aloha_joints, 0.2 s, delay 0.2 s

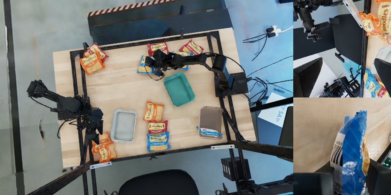R joints -27 118 65 5 -8 -97, 206 -1 35, 18 65 -73, 21 70 68, 28. L joints -30 44 44 -46 38 135, -205 324 232, -81 -15 -57, 59 -10 -80, 79. Camera -209 74 1448, 15 -2 -99, -15 -99 0
[-0.529, 0.773, 0.766, -0.795, 0.662, 2.355, 0.99, -0.469, 2.060, 1.136, 0.090, -0.136, -1.701, 0.35]

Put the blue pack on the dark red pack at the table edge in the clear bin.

[-0.529, 0.773, 0.766, -0.795, 0.662, 2.355, 1.00, -0.469, 1.933, 1.243, -0.139, -0.136, -1.701, 0.01]
